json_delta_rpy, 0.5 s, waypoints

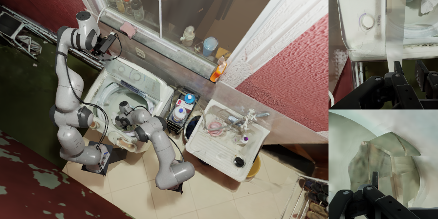R 270 169 94, -45 -7 -89, -83 39 39, 75. L 660 318 750, -7 3 -100, -95 31 8, 22. Camera 162 -201 1899, 19 4 -98, 21 -98 0

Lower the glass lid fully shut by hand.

{"right": {"position": {"x": 14.2, "y": -4.3, "z": 132.6}, "rotation": {"roll": 0.0, "pitch": 0.5, "yaw": -0.1}}, "left": {"position": {"x": -0.2, "y": 0.0, "z": 0.0}, "rotation": {"roll": -0.2, "pitch": 0.1, "yaw": -0.3}, "grip": 0.00}}
